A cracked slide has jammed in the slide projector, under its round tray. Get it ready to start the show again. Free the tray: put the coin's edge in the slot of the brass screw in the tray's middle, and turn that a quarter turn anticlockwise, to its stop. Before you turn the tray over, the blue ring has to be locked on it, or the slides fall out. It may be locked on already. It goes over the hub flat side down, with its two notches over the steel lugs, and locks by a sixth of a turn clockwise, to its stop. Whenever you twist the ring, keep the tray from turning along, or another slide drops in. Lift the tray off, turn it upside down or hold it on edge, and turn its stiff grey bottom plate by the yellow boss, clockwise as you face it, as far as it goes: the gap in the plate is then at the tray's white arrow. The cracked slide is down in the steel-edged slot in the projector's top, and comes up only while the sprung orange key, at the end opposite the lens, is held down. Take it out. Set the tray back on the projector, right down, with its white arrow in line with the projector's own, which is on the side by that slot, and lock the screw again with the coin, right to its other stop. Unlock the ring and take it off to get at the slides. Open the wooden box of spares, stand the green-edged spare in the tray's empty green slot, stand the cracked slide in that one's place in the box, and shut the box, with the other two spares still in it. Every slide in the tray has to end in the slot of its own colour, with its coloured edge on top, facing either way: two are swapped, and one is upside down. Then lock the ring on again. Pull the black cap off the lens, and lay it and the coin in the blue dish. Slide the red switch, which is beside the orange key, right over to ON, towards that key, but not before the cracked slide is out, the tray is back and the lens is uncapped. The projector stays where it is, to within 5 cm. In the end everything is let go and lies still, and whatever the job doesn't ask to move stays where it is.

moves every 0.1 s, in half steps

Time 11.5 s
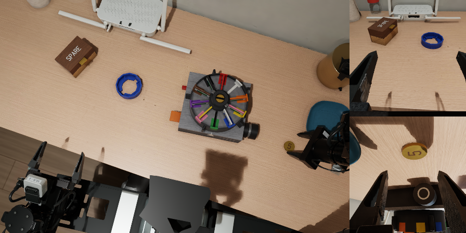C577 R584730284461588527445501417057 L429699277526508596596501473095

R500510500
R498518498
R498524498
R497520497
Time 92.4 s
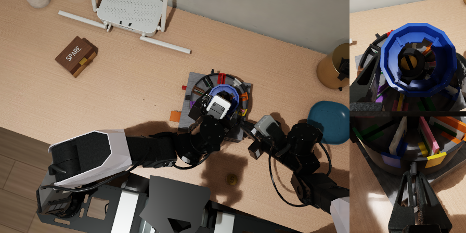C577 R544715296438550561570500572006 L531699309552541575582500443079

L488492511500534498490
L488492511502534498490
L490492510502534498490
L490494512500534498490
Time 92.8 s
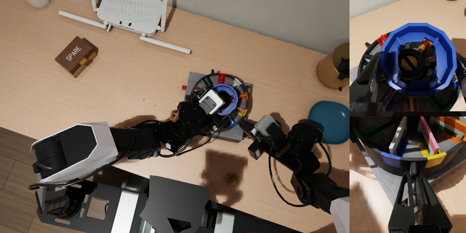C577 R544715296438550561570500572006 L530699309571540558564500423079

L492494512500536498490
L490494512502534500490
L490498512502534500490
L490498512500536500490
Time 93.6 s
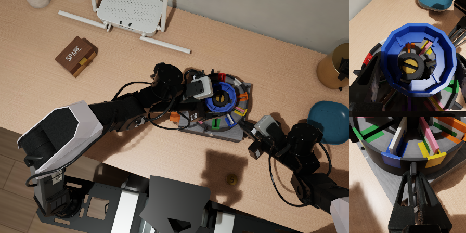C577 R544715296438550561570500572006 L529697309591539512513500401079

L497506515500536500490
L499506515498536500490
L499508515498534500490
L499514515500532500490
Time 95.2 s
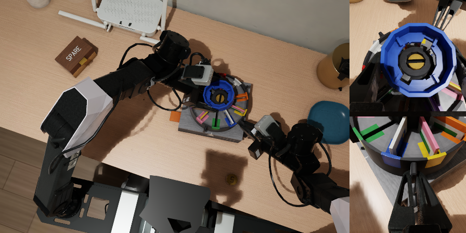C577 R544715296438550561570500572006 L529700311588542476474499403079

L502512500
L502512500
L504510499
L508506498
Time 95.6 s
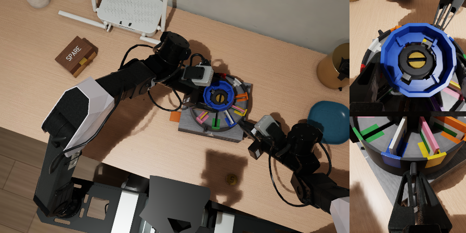C577 R544715296438550561570500572006 L529701311588542476474499403079

L510504498
L512504497
L510504498
L506502499
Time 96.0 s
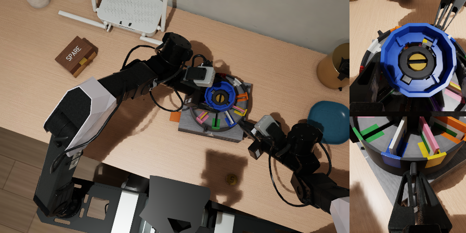C577 R544715296438550561570500572006 L530702311588542476474500403079

hold
hold
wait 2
L503502497
L505502497503500503490
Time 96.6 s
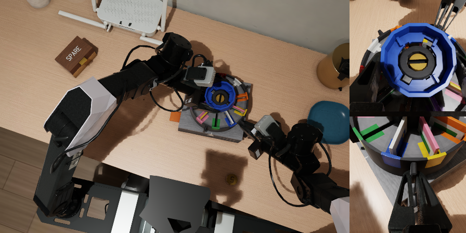C577 R544715296438550561570500572006 L530702311587543477475499403079

L505504497504500507490
L505504497504500511490
L505508497505502513490
L503510497503502516490
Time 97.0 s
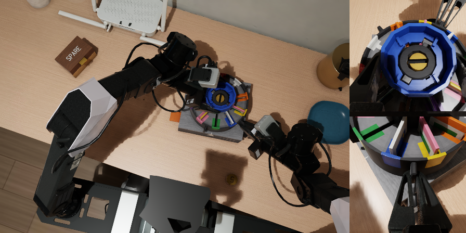C577 R544715296438550561570500572006 L530703311584551479476500403079

L502512498504502518490
L500514498504502520490
L498514500504502518490
L498510500502502510490
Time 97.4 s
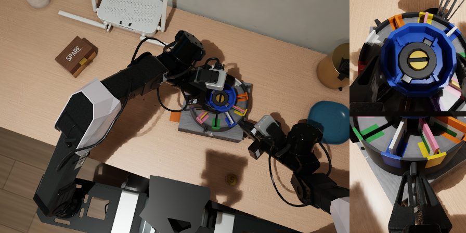C577 R544715296438550561570500572006 L530704310577560480475500403079

L498508500
L496508501
L496504501
L496502501
L496502501
L496504501
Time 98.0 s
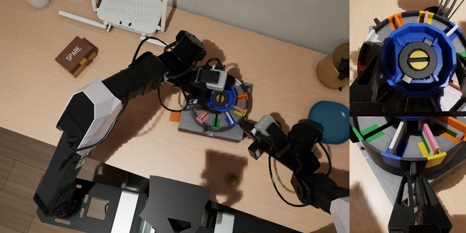C577 R544715296438550561570500572006 L530705311577561480474500403079

hold
hold
hold
hold
L500500500500500500516
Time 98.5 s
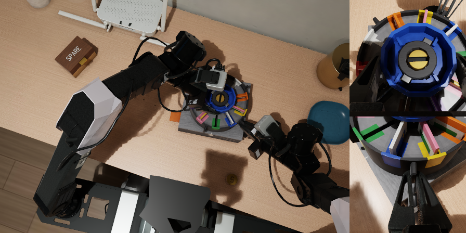C577 R544715296438550561570500572006 L530705310577561479474500403080

L500500500500500500516
L500500500500500500513
hold
hold
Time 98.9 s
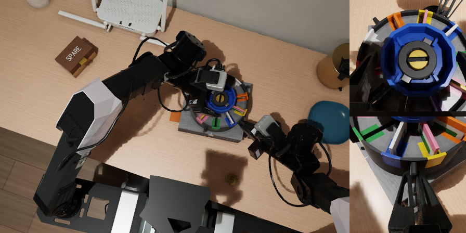C577 R544715296438550561570500572006 L530705310577561479474500403094

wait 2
L500496500
L500494500
L500488500500492500500
L500482502500484500500
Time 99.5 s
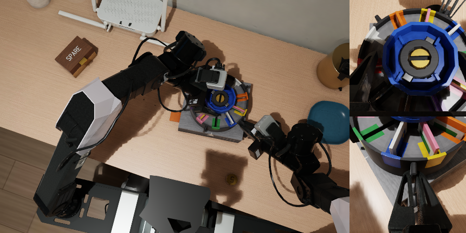C577 R544715296438550561570500572006 L530706311576562482478499402094

L500480500500476500500
L501478496502470498500
L501482494502466498500
L500484492502464498500
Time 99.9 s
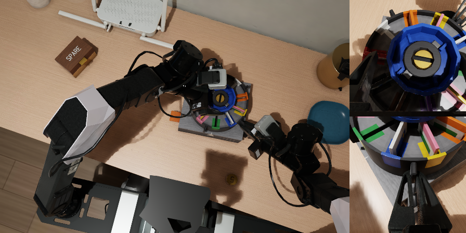C577 R544715296438550561570500572006 L530704312578563501502499400094

L502486491501464496500
L502488491502464498500
L500490492502464498500
L502490491502466498500
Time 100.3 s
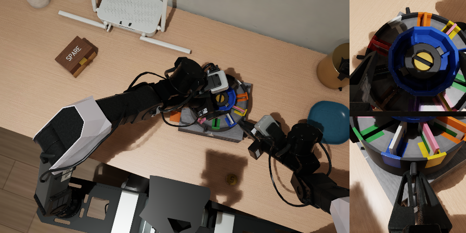C577 R544715296438550561570500572006 L530704313574563523530500405094

L502492491502466498500
L504494491500464498500
L504496491500464498500
L504496491500466498500
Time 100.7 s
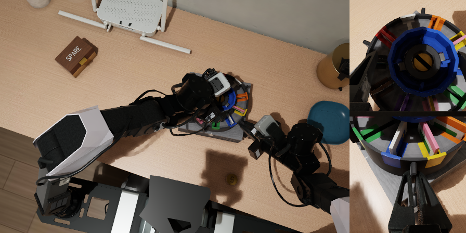C577 R544715296438550561570500572006 L529703313566562541553500415094

L504496491500466498500
L505498493500464500500
L507500492500464500500
L509504492500466500500
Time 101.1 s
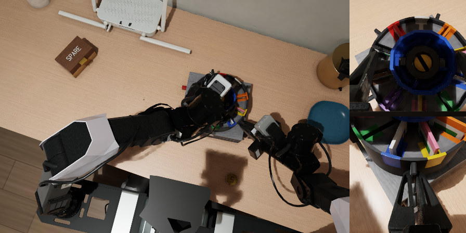C577 R544715296438550561570500572006 L528702313551561560577500436094

L509506492500466500500
L509504492498466500500
L509504492498466500500
L509504494498464502500
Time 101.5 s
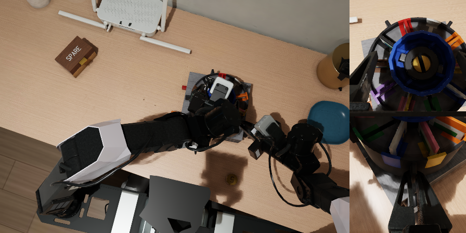C577 R544715296438550561570500572006 L528701313533562572591499459094

L509502494495468503500
L511502496493472504500
L510504498497484503500
L510510498
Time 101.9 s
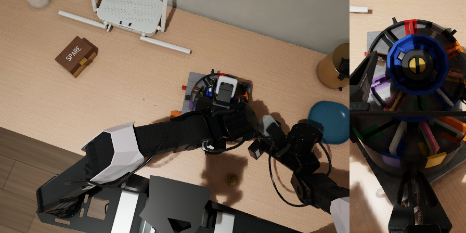C577 R544715296438550561570500572006 L529699313521564574597498474094

L503512497
L502506498
hold
hold
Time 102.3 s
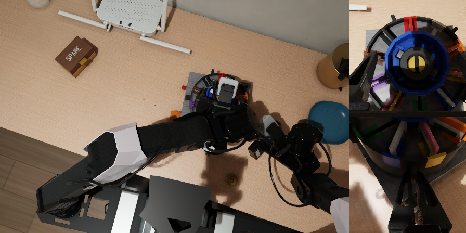C577 R544715296438550561570500572006 L529701313520564574597499474094

hold
L500502500
L500506500
L500510500
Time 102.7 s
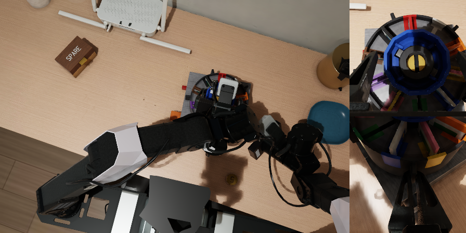C577 R544715296438550561570500572006 L529702312520564574597499474094

L500514500
L500512500
L498510500
L498512502
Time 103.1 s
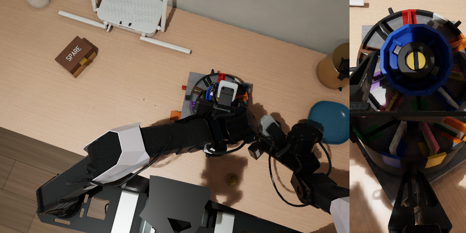C577 R544715296438550561570500572006 L530705312520565574597499474094

L498512502
L498506502
hold
hold
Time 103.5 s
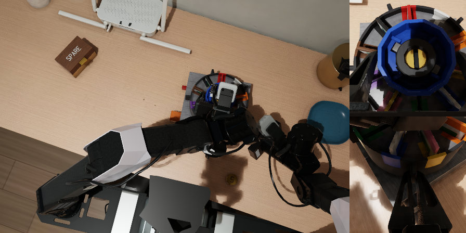C577 R544715296438550561570500572006 L530706312520565574597499474094

hold
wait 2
L500500500500502500460
L500500500500502500460
L500500500500500500460
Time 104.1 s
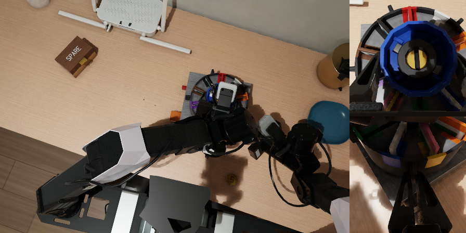C577 R544715296438550561570500572006 L529706312520564574597500474079

L502500500500500500460
L500502500500500500460
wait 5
L502500500500508500490
L502500500500514500490
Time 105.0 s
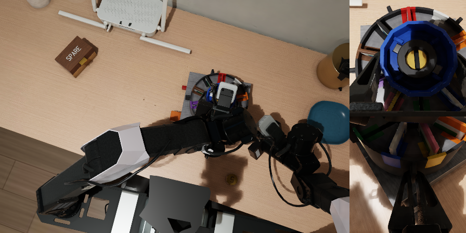C577 R544715296438550561570500572006 L529706312521564574596500472079

L500498500498526498490
L500494500500534498490
L500494500499536496490
L500494500499536496490
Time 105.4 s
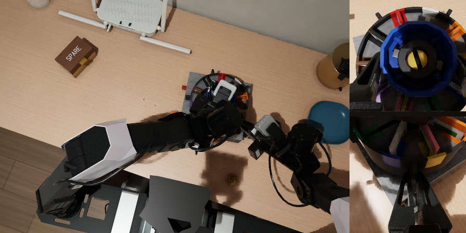C577 R544715296438550561570500572006 L530706312539565566586501449079

L500494500499536496490
L500494500499536496490
L498496502499536496490
L498494502500536498490
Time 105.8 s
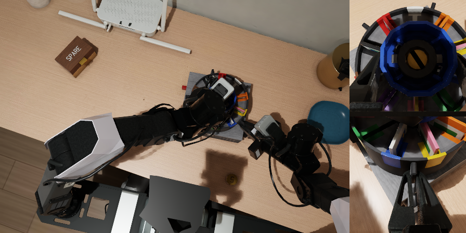C577 R544715296438550561570500572006 L530706311556565552569500427079

L498494502500536498490
L498494502500536498490
L498496502500536498490
L498498502500536498490
